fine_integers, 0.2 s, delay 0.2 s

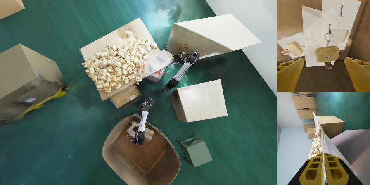R 251 -476 52, 94 20 -28, -28 -4 -96, 1. L -206 461 -172, 1 -2 -100, 98 20 1, 94. Camera 56 230 1439, 8 -7 -99, -64 -77 0
25099,-47627,5227,-15168,12457,-9118,124,-20647,46115,-17170,19759,24149,-44,9394

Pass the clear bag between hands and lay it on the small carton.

25240,-47531,5617,-14937,12218,-9196,0,-20548,45981,-17191,19741,24122,-33,9408
